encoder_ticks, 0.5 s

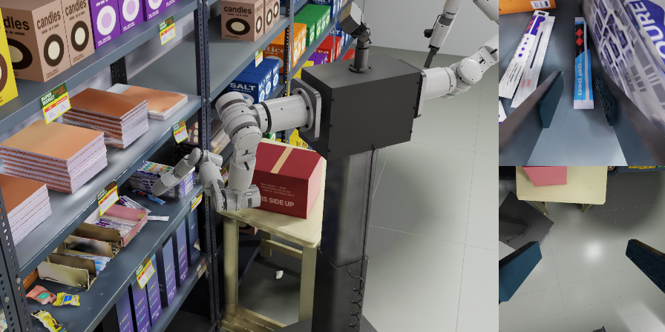R joints 46 22 11 -107 116 121 9, 260 -497 544, 28 2 -96, 61 -78 16, 94. L joints 64 95 -80 -65 28 61 -47, 556 494 45, 58 30 -75, 48 -88 2, 35. Torso joints 425. Base. Head 54 46. Camera -1432 1028 1348, 78 -36 -50, -42 -91 0
2572,2301,2168,826,3369,3427,2156,94,2773,3128,1141,1307,2365,2740,1512,35,425,0,0,2048,2666,2568

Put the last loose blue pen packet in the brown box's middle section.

2572,2301,2168,826,3369,3427,2156,94,2762,3136,1141,1384,2399,2698,1465,36,425,0,0,2048,2665,2568
